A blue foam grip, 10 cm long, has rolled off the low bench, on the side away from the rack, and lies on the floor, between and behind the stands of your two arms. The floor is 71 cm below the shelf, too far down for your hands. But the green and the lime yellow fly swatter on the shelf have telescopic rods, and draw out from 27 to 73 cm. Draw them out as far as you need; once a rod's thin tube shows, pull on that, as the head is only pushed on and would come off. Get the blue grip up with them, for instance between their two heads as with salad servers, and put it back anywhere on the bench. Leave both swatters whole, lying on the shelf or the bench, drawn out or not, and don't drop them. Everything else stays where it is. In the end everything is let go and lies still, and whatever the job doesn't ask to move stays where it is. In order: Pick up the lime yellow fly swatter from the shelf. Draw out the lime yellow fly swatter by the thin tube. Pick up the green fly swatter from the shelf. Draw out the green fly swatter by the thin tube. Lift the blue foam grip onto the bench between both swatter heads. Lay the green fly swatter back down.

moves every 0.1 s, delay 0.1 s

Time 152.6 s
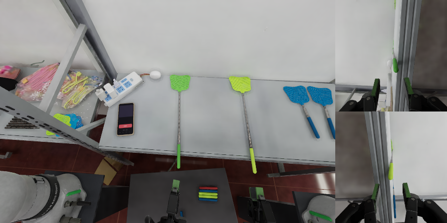C564 R577663249507502600501400502046e569542188 L504660254519498598509600500045e413575163

R505495497502502498500 L496501498
R505495497502502498500 L496501498
R505495497502502498500 L497501498
R505495497502502498500 L497501498
R505495497503502498500 L497501498
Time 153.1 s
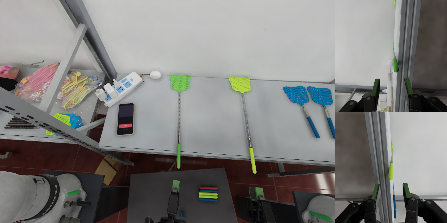C564 R577662249508502600500400502046e569542188 L504660254519498598508600500045e413575163

R504495497502501498500 L497501498
R502497497 L497501498
R501497498 L497501498
R501497499 L498501499
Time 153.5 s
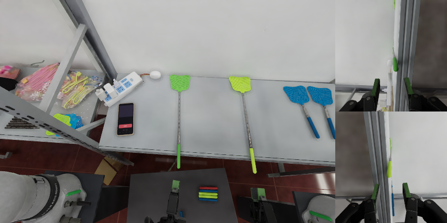C564 R578662249509501600499400501046e570542187 L504661254518499598507600500045e413575163

R501498499
R501498499
R501498499
R501498499
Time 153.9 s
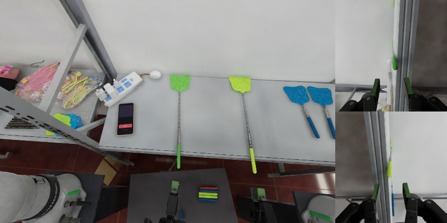C564 R578662249509501600499400501046e570542187 L503661254518499598507600500045e412575163

R501498499
R500498499
hold
hold
hold
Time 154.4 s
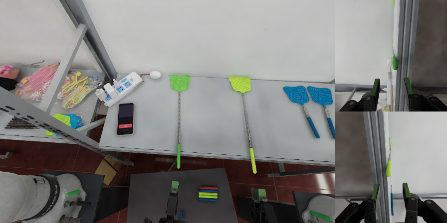C564 R578661248509500600499400500046e570542187 L503661254518499598507600500045e412575163

hold
hold
hold
hold
